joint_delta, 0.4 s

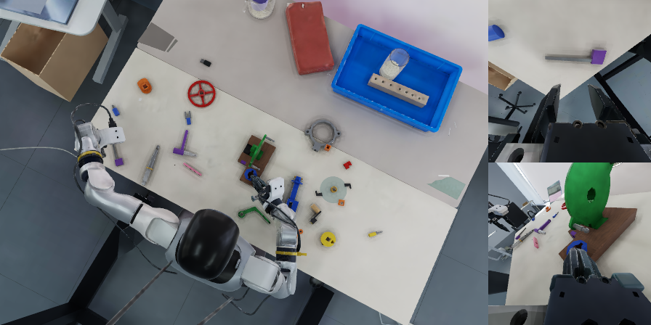R joints -1 -23 15 -14 33 30 31, 247 -16 35, 49 81 -31, 68 -58 -45, 0. L joints -26 96 -59 41 -29 -2 -66, 137 452 57, -6 4 -100, -75 -66 2, 42. Camera 49 -72 1468, 16 7 -98, 40 -91 0

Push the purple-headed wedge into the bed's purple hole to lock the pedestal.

R501499507503497516491500 L407498473164689914503501
